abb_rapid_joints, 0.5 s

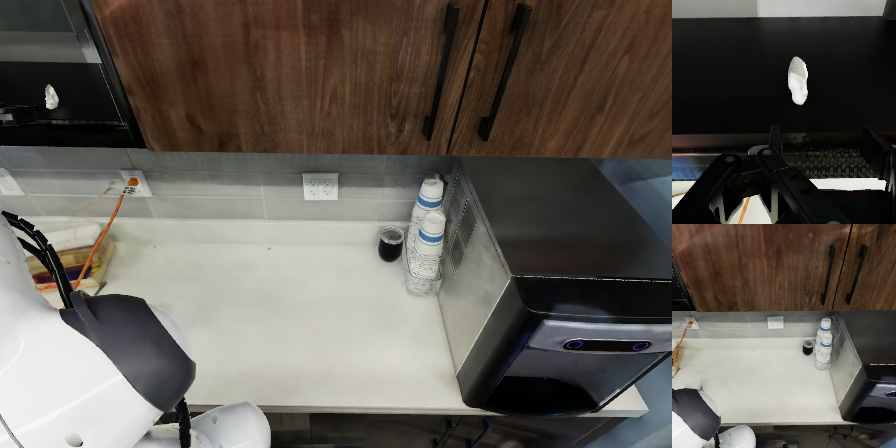R joints 26 -22 20 -113 -56 132 -107, 481 360 694, 93 -2 -37, -3 -100 -2, 61. Camera -150 -208 1004, 73 -2 -68, -1 -100 2
MoveAbsJ [26.2,-21.6,20.2,-112.9,-55.7,131.5,-106.9], vmax, fine, tool0;
g_MoveTo 60.6;

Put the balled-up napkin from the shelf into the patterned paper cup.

MoveAbsJ [26.0,-18.3,20.0,-108.9,-55.5,131.4,-109.7], vmax, fine, tool0;
g_MoveTo 60.4;
